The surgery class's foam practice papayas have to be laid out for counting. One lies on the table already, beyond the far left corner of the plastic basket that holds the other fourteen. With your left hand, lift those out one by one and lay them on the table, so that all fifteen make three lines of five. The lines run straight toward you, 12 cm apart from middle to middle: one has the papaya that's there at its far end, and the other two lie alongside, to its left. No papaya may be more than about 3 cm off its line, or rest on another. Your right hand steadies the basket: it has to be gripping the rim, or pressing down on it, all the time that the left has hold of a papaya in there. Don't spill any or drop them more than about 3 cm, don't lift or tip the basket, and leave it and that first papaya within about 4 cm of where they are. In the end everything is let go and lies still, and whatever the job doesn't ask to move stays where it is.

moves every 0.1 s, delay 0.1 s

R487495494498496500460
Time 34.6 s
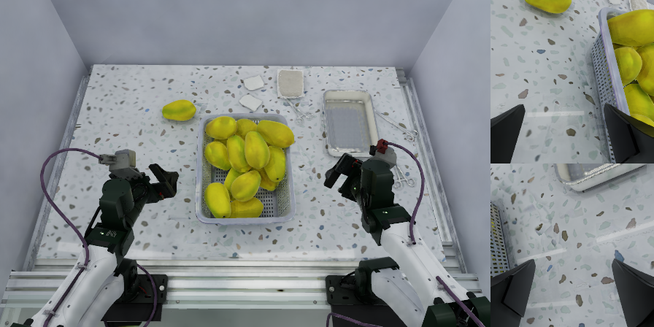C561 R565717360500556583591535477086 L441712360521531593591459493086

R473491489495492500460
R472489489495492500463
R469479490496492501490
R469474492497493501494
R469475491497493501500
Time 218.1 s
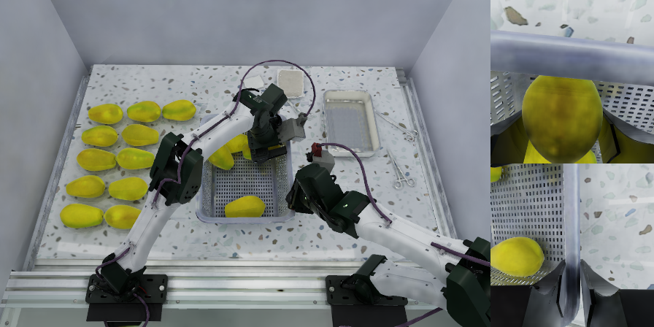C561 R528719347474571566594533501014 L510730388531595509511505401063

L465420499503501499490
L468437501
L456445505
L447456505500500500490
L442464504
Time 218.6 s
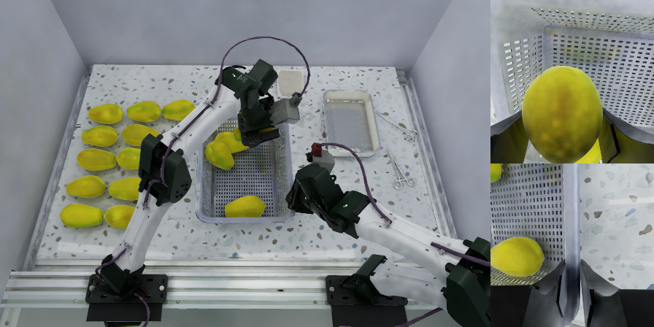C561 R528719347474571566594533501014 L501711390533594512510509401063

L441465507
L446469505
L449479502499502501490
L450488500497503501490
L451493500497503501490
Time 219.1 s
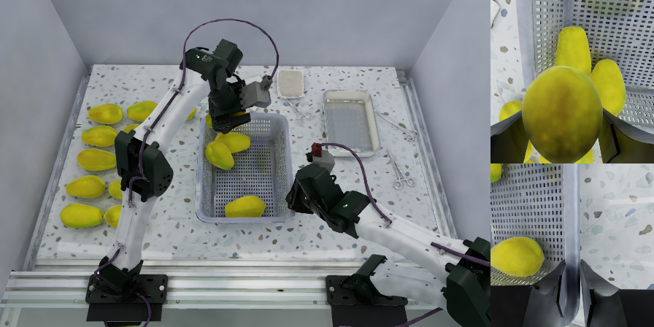C561 R528719347474571566594533501014 L483703396533593514511511401063

L450497502497502501490
L450499502
L453500501
L456505502
L458508506501502498490
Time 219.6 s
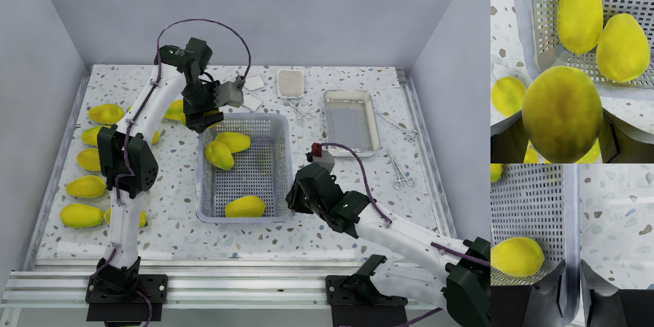C561 R528719347474571566594533501014 L464707398530595509509506401063

L462510509502503498490
L466515511503503497490
L470520511503502497490
L474524509503502497490
L479527510504502497490
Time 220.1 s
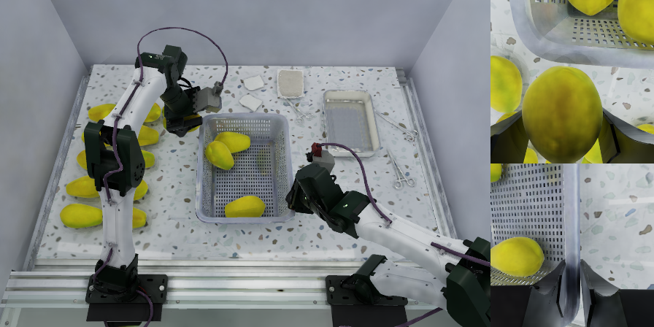C561 R528719347474571566594533501014 L451718401530595507508505400063

L485527511505502497490
L489526511505501497490
L493516510504501497490
L495515509503500497490
L496515507502500498490
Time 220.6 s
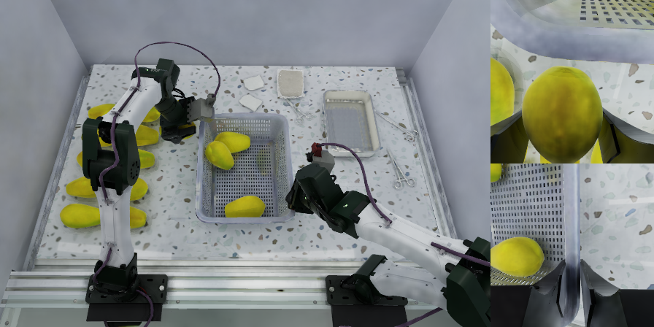C561 R528719347474571566594533501014 L448727404531595510505509401063

L495520502
L495521500
L495519499498499498490
L495518500498498498490
L494520498497498499490
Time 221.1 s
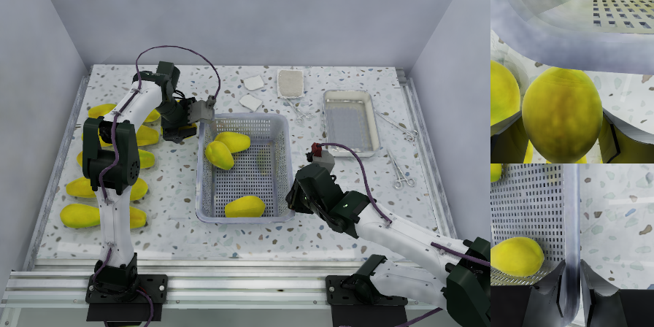C561 R528719347474571566594533501014 L448731405532594513504512401063

L494521498496498499490
L494521497496498499490
L494521497496498499490
L494518496496498499490
L494515496496498499490
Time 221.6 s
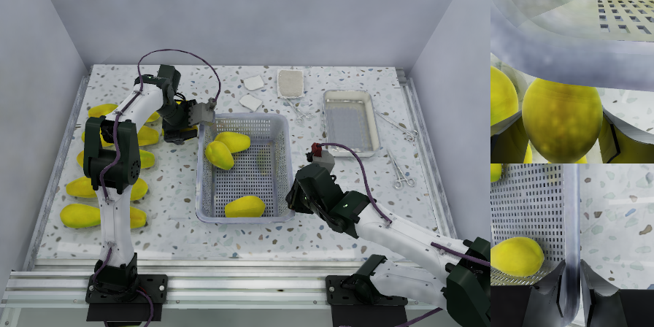C561 R528719347474571566594533501014 L448734406532594513504513401063

L493513496496498499490
L493513495495498499490
L494512494495498499490
L496508495496499499490
L500502496
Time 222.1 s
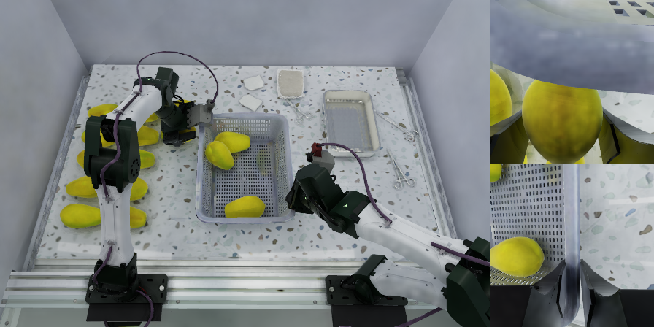C561 R528719347474571566594533501014 L446738405532594511506510401063

L502498497
L502498497
L501498497
L501498498
L501498499
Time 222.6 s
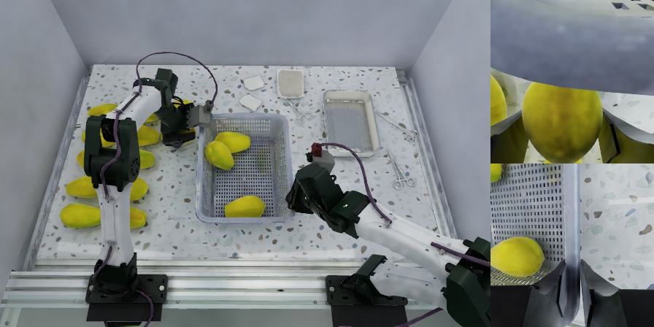C561 R528719347474571566594533501014 L446738405533594510506509401063

L501498500
L501498501
L501497502
L501498502
L501498502
L501498502501500500514
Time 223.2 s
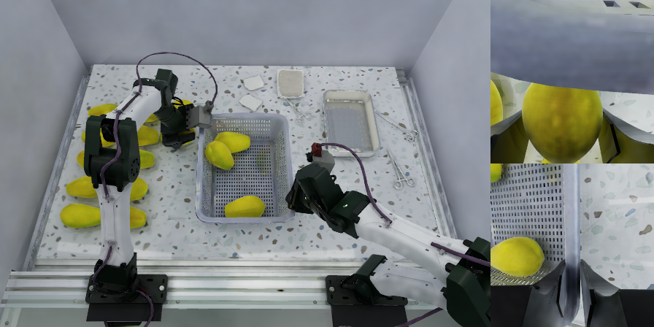C561 R528719347474571566594533501014 L446738404533594509506508400063

L501497502501500500513
L501497502501500500512
L501498502
L501498502
L500498502
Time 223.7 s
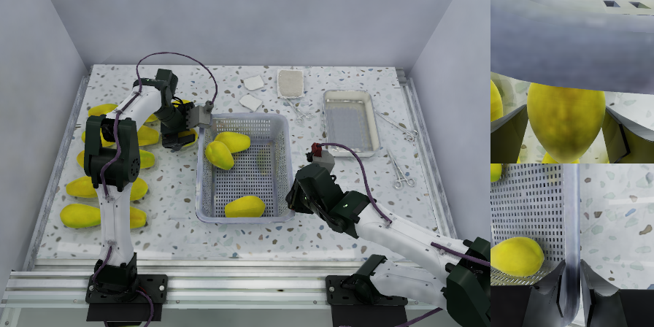C561 R528719347474571566594533501014 L446738404533594509506508400075

L500498502
L500498502
hold
L500486499
L500474497
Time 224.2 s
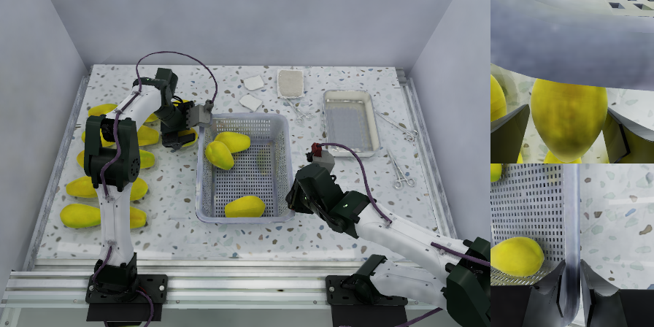C561 R528719347474571566594533501014 L446737405533594510506508401075

L503457492502502506500
L506443488505504511500
L513436479507506517500
L519433474509507522500
L524441469509507525500
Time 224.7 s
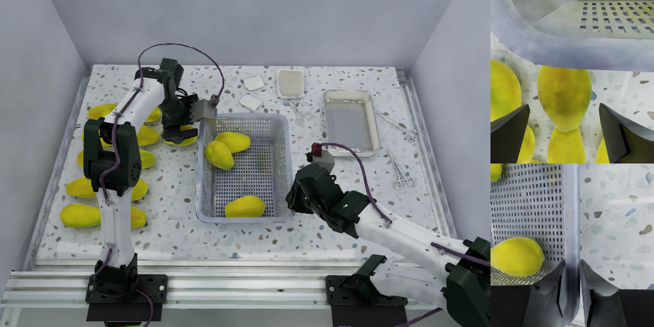C561 R528719347474571566594533501014 L452721402525596513498514401075

L524452466509505528500
L521467467507503527500
L517475469507502527500
L510479476507500523500
L510481477507499522500
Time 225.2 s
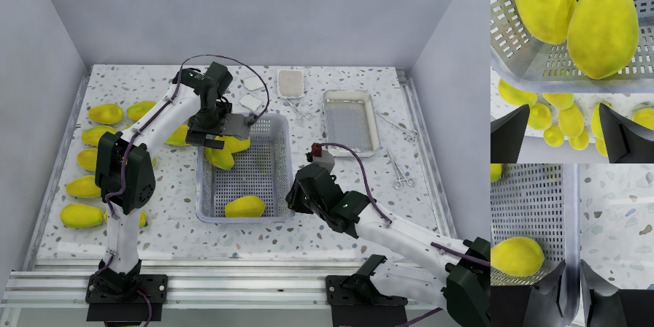C561 R528719347474571566594533501014 L469710389501598519479519404075

L509483479508499521500
L511486480507499520500
L505493485505499517500
L503499488504498515500
L499504491503497515500
